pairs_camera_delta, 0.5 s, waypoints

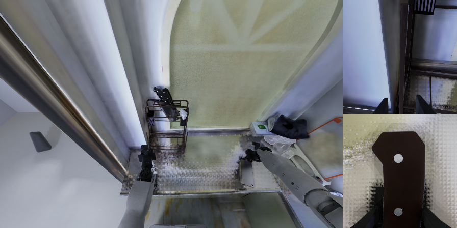R 617 340 952, 12 43 90, 94 24 -24, 37. L -162 225 823, -14 -51 85, 99 -10 10, 25. Base. Camera 938, 0 -69 -72

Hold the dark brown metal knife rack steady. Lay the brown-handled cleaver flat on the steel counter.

R: position x=-1 y=-3 z=+0 rotation rx=+0.2 ry=-0.2 rz=+0.0 grip=+17 | L: position x=+0 y=+0 z=+0 rotation rx=-0.1 ry=+0.1 rz=-0.1 | base forward=+0 left=+0 turn_left=+0.0
